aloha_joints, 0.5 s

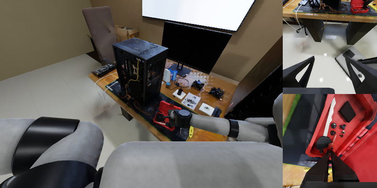R joints -23 49 -69 -121 -45 65 -57, 392 -150 24, 18 -11 -98, 98 1 18, 5. L joints 23 117 -55 -105 46 -64 -6, 200 397 87, 63 -48 -61, -61 -80 0, 89. Torso joints 658. Base. Camera 62 61 634, 70 0 -72, 0 -100 0
[0.393, 2.040, -0.952, -1.829, 0.811, -1.119, -0.105, 0.99, -0.401, 0.859, -1.196, -2.117, -0.785, 1.128, -0.996, 0.06, 0.658, 0.000, 0.000, 0.000]

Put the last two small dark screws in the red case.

[0.393, 2.040, -0.952, -1.829, 0.811, -1.119, -0.105, 1.00, -0.401, 0.854, -1.195, -2.119, -0.786, 1.127, -0.995, 0.00, 0.658, 0.000, 0.000, 0.000]
